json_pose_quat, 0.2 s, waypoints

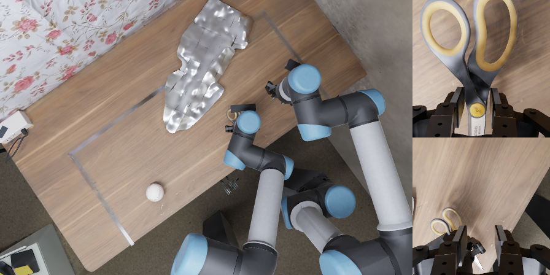R 426 -275 313, 1 0 -100, -90 -44 -1, 28. L 421 -136 74, -1 0 -100, -54 -84 0, 24. Camera 412 47 1429, 5 -4 -100, -59 -81 0
{"right": {"position": [0.426, -0.275, 0.313], "rotation": [0.002, -0.849, 0.528, -0.003], "gripper": 0.028}, "left": {"position": [0.421, -0.136, 0.074], "rotation": [0.001, -0.960, 0.280, 0.003], "gripper": 0.024}}

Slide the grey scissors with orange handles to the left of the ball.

{"right": {"rotation": [0.001, -0.849, 0.528, -0.003]}, "left": {"position": [0.422, -0.137, 0.091], "rotation": [-0.002, -0.960, 0.280, 0.001], "gripper": 0.000}}
